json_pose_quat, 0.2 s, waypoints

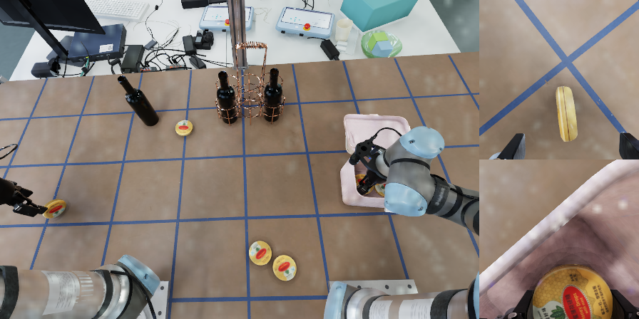R 417 -409 21, 0 -1 -100, 69 -73 1, 72. L 363 679 103, 0 0 -100, 62 79 0, 88. Camera 183 -16 789, 41 4 -91, -2 -100 -5
{"right": {"position": [0.417, -0.409, 0.021], "rotation": [0.003, 0.929, 0.370, 0.000], "gripper": 0.072}, "left": {"position": [0.363, 0.679, 0.103], "rotation": [0.000, -0.328, -0.945, 0.000], "gripper": 0.088}}

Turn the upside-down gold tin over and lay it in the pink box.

{"right": {"position": [0.415, -0.408, 0.017], "rotation": [0.001, 0.929, 0.370, 0.000], "gripper": 0.032}, "left": {"position": [0.363, 0.679, 0.104], "rotation": [0.001, -0.332, -0.943, 0.003]}}
